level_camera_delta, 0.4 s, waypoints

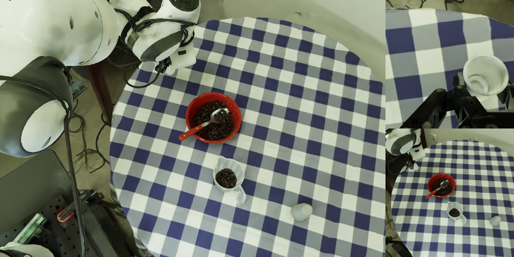R -85 857 539, -21 97 14, 40 -5 91, 41. Camera 928, 0 93 36, 100 0 0

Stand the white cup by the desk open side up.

R506512485515506541460
